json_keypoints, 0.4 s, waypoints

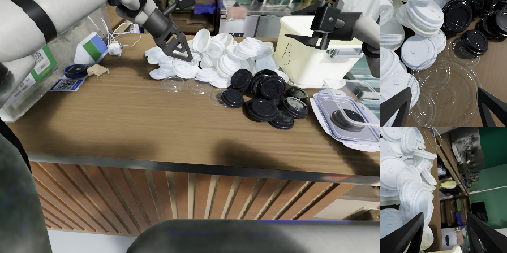R 600 -203 209, 68 71 -18, 36 -11 93, 47. L 594 78 133, 11 -67 -74, -96 -27 10, 74. Base. Camera 64 62 373, 70 0 -72, 1 -100 1
{"right": {"points": [518.2, -288.3, 230.8, 587.4, -199.4, 177.7, 611.8, -206.6, 240.1]}, "left": {"points": [580.8, 158.6, 221.3, 549.0, 65.9, 137.8, 638.6, 91.0, 128.2]}, "base": [0.0, 0.0, 0.000]}

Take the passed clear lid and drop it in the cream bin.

{"right": {"points": [503.9, -250.5, 206.1, 553.5, -150.2, 151.1, 565.9, -142.9, 217.3]}, "left": {"points": [583.2, 81.6, 231.5, 530.1, -5.5, 153.7, 620.7, -4.7, 144.3]}}
